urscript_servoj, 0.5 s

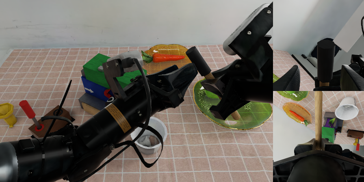R joints 32 63 -56 -5 33 -16, 289 -118 270, 70 38 -60, -65 70 -31, 13. L joints -49 87 -43 4 -50 -42, 283 -57 301, 59 -79 17, -69 -39 60, 42. Camera 13 19 529, 70 1 -71, -1 -100 -3
servoj([0.5666, 1.1037, -0.9762, -0.0873, 0.5749, -0.2708]) # right
rq_move(223) # right
servoj([-0.8546, 1.5108, -0.7535, 0.0611, -0.8770, -0.7350]) # left
rq_move(149) # left

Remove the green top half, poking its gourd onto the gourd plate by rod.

rq_move(255) # right
servoj([-0.8538, 1.5107, -0.7654, 0.0740, -0.8789, -0.7426]) # left
rq_move(150) # left
